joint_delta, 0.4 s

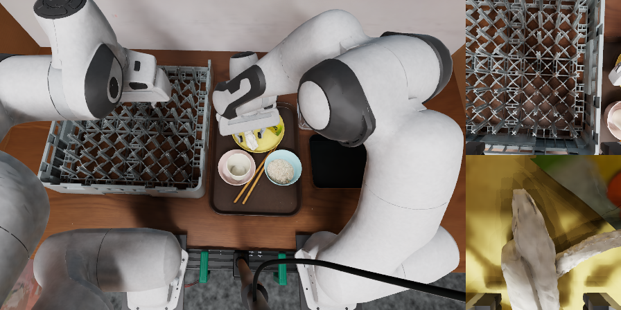R joints 15 36 12 -122 1 125 58, 384 -32 26, -53 -12 -84, 21 -98 0, 55. L joints 1 -38 1 -157 1 120 46, 337 261 338, 1 0 -100, 1 -100 0, 78. Camera 15 27 911, 32 0 -95, 0 -100 0

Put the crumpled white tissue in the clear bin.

R500503500502500501500499
